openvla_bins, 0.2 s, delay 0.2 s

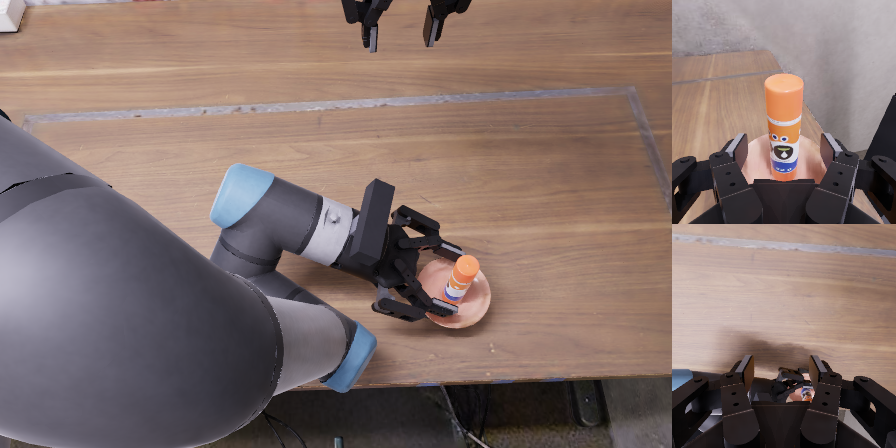R 66 -194 559, 1 44 90, 99 -11 5, 50. L 143 71 691, 90 36 25, -23 87 -44, 64. Camera 752, -1 -45 -89

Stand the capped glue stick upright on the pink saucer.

128 128 128 128 128 128 151 120 124 123 128 128 128 254
